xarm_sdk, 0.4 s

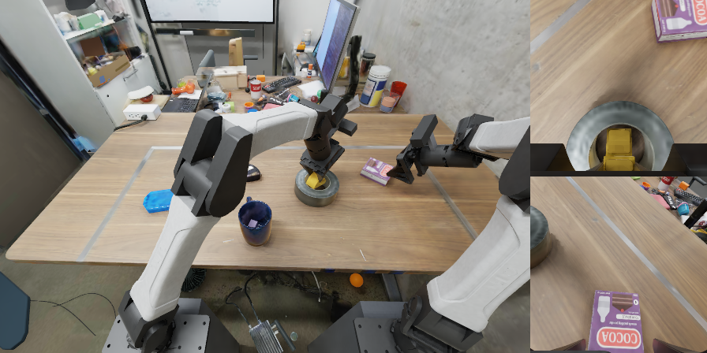R 431 -370 75, 63 54 -56, 75 -60 28, 74. L 386 -113 72, 33 -35 -88, -72 -70 1, 28. Camera -61 26 545, 69 2 -73, 2 -100 -1
right.set_servo_cartesian([430.9, -369.5, 75.3, 153.7, -51.5, 72.4])
right.set_gripper_position(848)
left.set_servo_cartesian([386.3, -112.9, 72.4, 179.1, -28.6, -45.2])
left.set_gripper_position(325)

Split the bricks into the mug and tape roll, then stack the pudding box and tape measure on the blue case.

right.set_servo_cartesian([430.6, -369.2, 75.2, 153.8, -51.4, 72.4])
right.set_gripper_position(850)
left.set_servo_cartesian([386.6, -115.7, 47.3, 178.9, -31.0, -45.6])
left.set_gripper_position(0)
